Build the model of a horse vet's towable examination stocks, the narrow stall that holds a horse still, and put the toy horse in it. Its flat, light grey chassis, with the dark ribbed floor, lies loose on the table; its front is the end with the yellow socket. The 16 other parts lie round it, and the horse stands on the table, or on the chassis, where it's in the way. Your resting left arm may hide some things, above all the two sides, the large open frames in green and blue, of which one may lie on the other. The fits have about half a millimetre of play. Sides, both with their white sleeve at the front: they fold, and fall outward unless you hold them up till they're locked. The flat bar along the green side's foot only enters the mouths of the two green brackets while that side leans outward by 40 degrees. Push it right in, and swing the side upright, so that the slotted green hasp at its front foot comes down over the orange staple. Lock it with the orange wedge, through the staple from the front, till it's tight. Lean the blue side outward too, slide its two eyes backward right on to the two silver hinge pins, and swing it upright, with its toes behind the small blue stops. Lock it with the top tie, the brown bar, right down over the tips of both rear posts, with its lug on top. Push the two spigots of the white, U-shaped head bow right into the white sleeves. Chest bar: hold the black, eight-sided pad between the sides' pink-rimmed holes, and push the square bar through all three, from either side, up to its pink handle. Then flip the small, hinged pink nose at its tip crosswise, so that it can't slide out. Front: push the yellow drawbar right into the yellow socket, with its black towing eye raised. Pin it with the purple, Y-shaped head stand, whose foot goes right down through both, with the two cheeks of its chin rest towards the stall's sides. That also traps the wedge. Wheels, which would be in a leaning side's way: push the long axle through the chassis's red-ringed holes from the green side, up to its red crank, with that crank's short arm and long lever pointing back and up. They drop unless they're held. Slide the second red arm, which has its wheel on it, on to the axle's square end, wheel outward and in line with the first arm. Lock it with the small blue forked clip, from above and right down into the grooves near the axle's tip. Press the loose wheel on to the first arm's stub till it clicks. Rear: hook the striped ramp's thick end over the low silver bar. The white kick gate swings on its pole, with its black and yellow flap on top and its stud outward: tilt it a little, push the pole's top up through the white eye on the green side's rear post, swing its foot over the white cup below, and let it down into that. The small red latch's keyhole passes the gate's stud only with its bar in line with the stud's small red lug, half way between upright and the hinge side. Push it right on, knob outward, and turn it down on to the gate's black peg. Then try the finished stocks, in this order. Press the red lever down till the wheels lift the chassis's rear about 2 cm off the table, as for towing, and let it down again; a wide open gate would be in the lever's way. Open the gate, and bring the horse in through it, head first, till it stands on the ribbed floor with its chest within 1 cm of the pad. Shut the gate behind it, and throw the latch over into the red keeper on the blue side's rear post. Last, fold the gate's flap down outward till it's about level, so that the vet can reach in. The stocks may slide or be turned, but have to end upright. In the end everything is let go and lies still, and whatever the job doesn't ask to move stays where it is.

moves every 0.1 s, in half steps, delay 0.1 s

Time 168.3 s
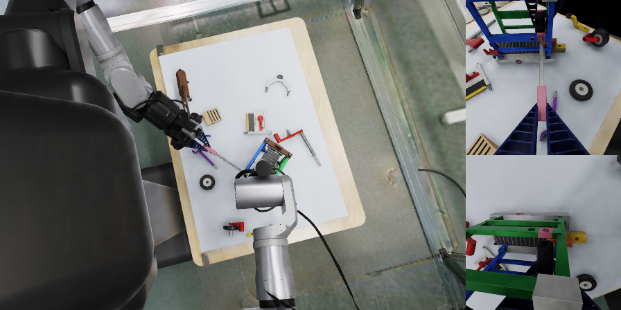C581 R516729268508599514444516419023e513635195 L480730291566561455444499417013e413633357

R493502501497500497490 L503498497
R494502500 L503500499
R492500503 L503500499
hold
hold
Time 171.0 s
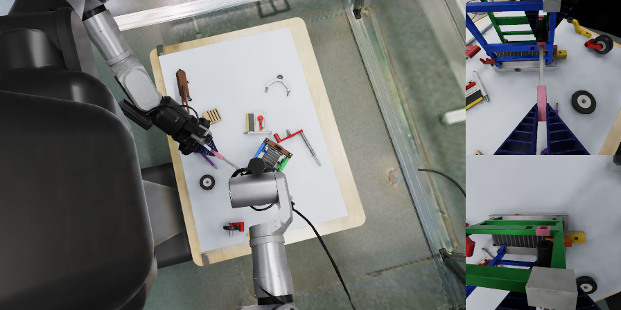C581 R515730268510599513444516419023e512635196 L486729287565562455444499417013e417635356

L509500493
L510500491
L509500493
L509500493
L509500493
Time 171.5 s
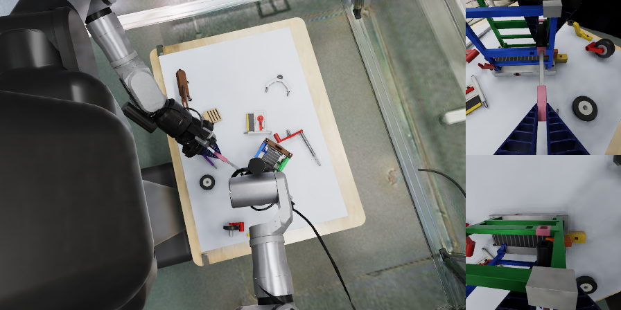C581 R515730268510599513444516419023e512635196 L489729285565561455444499417013e420636356

L509500493
L509500495
L507500494
L503500497
hold
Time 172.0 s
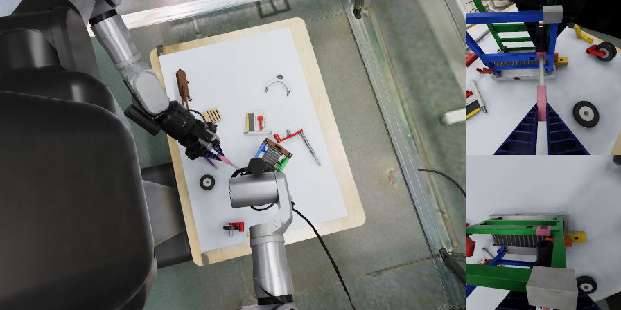C581 R515730268510599513444516419023e512635196 L491729284565561455444499417013e422637355

hold
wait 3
R500500500500500500514
R500500500500500500508
R500500500500500500506
hold
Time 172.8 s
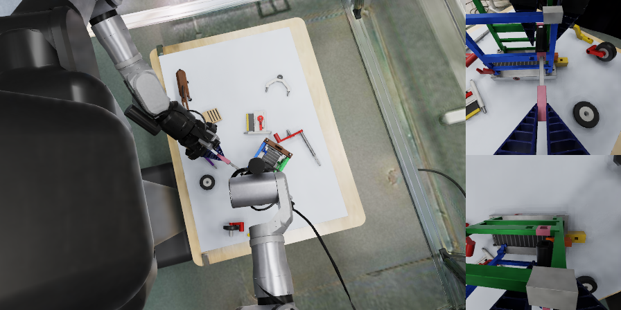C581 R515730268510599513444516419031e513635196 L491729284565561455444499417013e422637355

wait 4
R506482500
R511462500
R518434503
R515416506
R513412510
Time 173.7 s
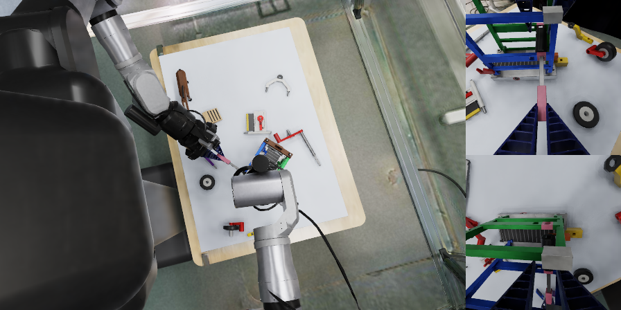C581 R517720268509599512444515419031e515631195 L491729284565561455444499417013e422637355

R512420507
R511442505
R509460504
R504482500
R504494500
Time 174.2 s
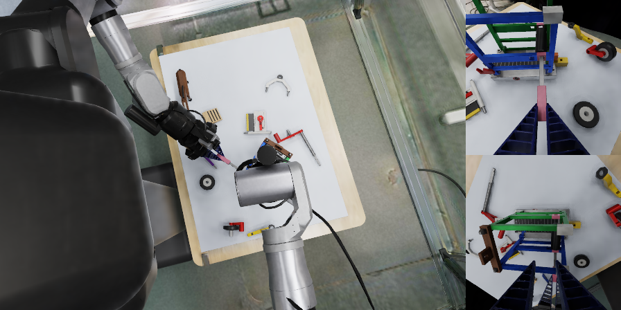C581 R518705270509599513444516418031e519625194 L491729284565561455444499417013e422637355

R503500497
R505500498
R505500498
R505500498
R505500498
R505500498
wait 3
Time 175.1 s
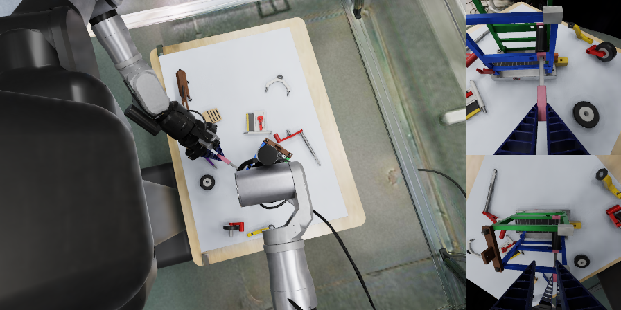C581 R519705269510599513444516419031e519624194 L491729284565561455444499417013e422637355

hold
R510492502501512507470
R519486501501524513470
R538476502502542522484
R548468504501554530500
R556470501500562532500
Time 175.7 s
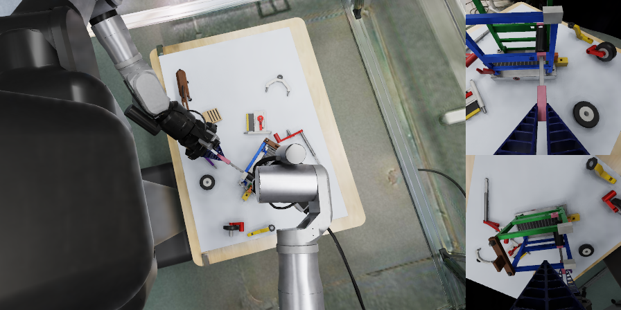C581 R523701270499599513426508433000e520624194 L491729284565561455444499417013e422637355

R548478500501564535500
R535490493501562535500
R529498488501562535500
R520502482501562535500
R518502477501562535500
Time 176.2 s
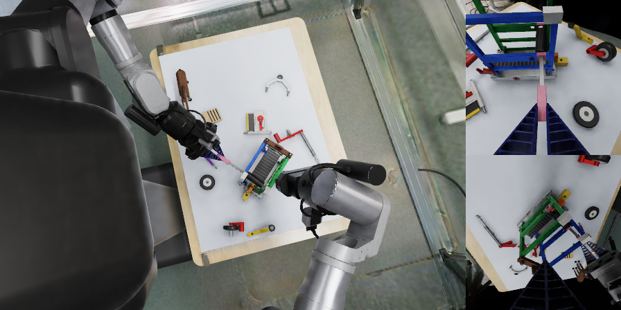C581 R533697268475594522403477489000e519624192 L491729284565561455444499417013e422637355

R512502475501560535500
R509502471501560535500
R501522466501562535500
R495542464501562535500
R484572459501556535500
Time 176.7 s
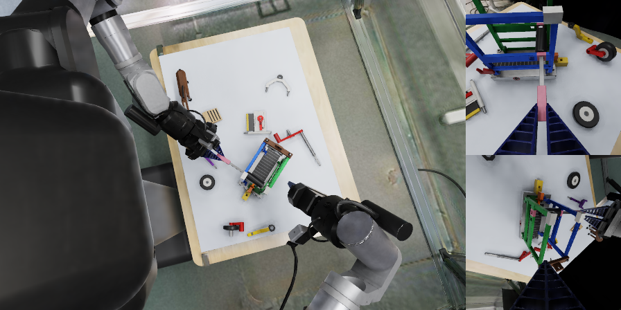C581 R535699262464585539421451535000e515629183 L491729284565561455444499417013e422637355

R481592458500554532500
R475602460499550530500
R475600466499548528500
R470582499501528518500
R467564523500510506500
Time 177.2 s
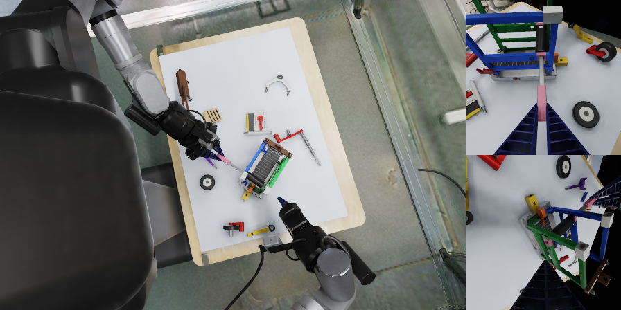C581 R531722253465575556458434562000e505640176 L491729284565561455444499417013e422637355

R472534532
R475518518
R485506511
R491502507
R495502502
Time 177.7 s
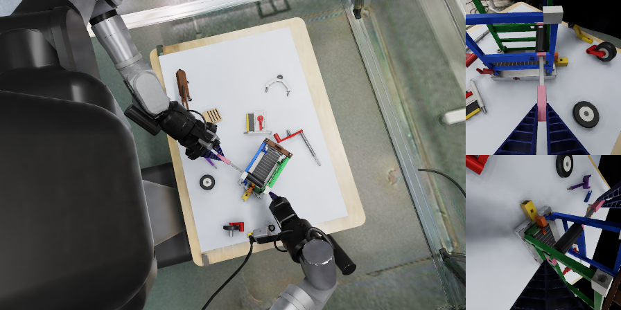C581 R526728258466575557461434564000e502644179 L491729284565561455444499417013e422637355

R495502502
R495500502
R495500502
R495502502
R496502500
R496502500
R497502501
R497502501
R497502503
R495500502
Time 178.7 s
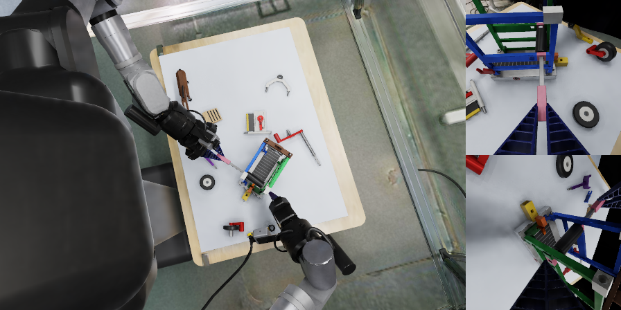C581 R526728258466575557461434564000e502644179 L491729284565561455444499417013e422637355

R495500502
R497500501
R497502501
hold
hold
R496502500
R496502500
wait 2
L501500498501498498490
L502500496
L505500493
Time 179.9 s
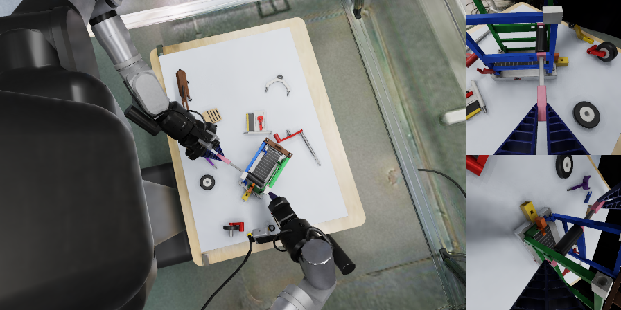C581 R526728258466575556460434564000e502644179 L491729284566561456445499417013e422638355

L509500493
L510500491
L510500491
L512500492
L512500492
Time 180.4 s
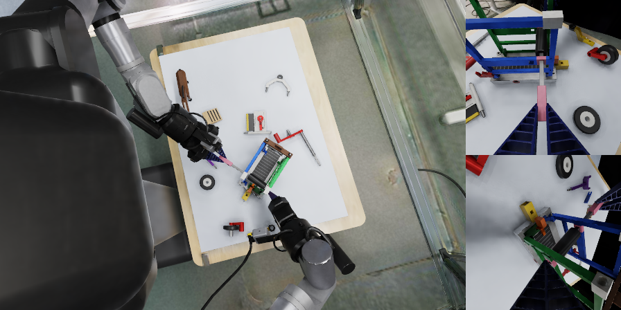C581 R526728258466575556460434564000e502644179 L493729282566561456445499416013e424639355

L512500492
L513500490
L512500492
L510500491
L510500491
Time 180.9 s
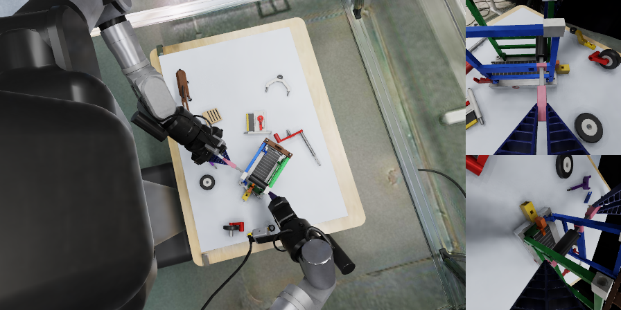C581 R526728258466575556460434564000e502644179 L496729280566561456445499416013e427640354

L513500490
L512500492
L512500492
L507500494
L503500497
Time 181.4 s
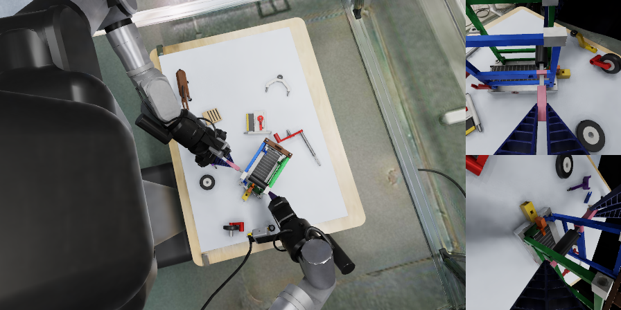C581 R526728258466575556460434564000e502644179 L498729279566561456445499416013e429641353

hold
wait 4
L501502498
L503502497
L505502498
L505502498
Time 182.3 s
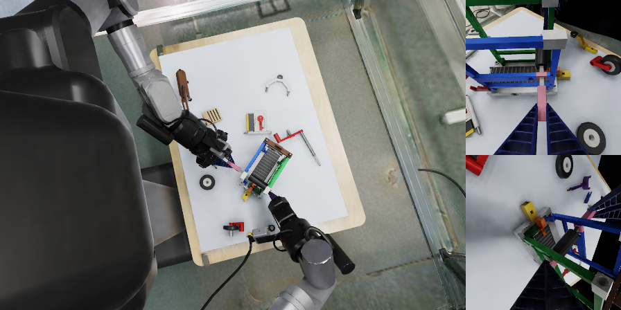C581 R526728258466575556460434564000e502644179 L499729278566561456445500417013e430641353

L505500498
L500500500
hold
hold
hold
hold
L500500500
L503500499
hold
hold
L500498500
hold
L500500500
hold
hold
hold
L502500501
hold
hold
L503500499
hold
L500500500
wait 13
L500498500
L500498500501500503490
hold
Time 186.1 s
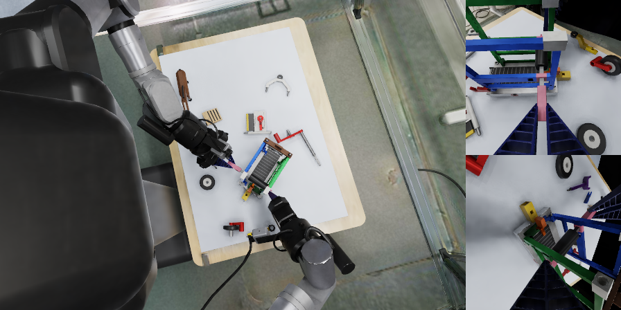C581 R526728258465575556460434564000e502644179 L500729278566561456445499416013e430641353

L500498500
L501498498
hold
L501498498
L503498499
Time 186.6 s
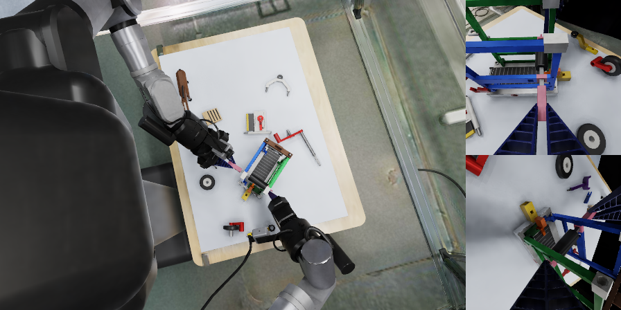C581 R526728258465575556460434564000e502644179 L500729278565562457445499416013e432641353

L503498497
L503498497
hold
L503498497
L503500497
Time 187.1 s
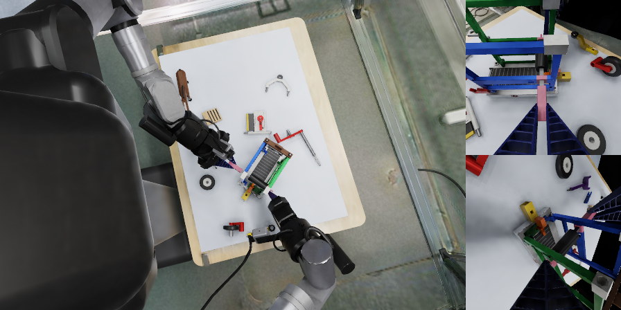C581 R526728258465575556460434564000e502644179 L500729277565562457445499416013e432641353

hold
hold
L503498499
L503498497
L500500500
hold
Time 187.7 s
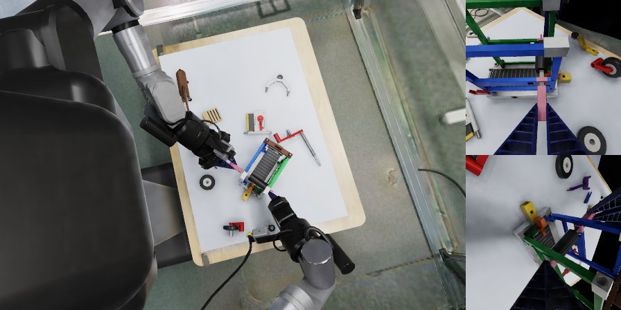C581 R526728258465575556460434564000e502644179 L501729277565562457445499416013e433641353

hold
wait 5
L503500497
L506500496
L509500495
L509500495
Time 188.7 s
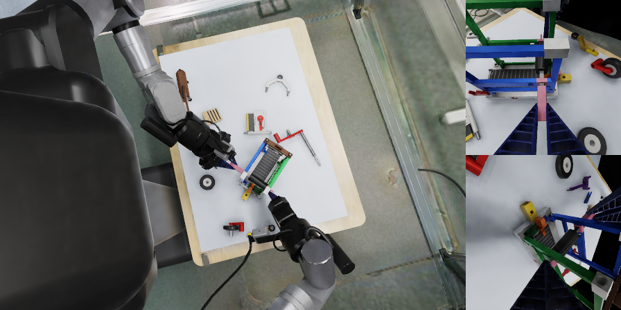C581 R526728258465575556460434564000e502644179 L501729277565562456445499416013e433642353

L507500494
L507500494
L506500496
L503500497
L503500497
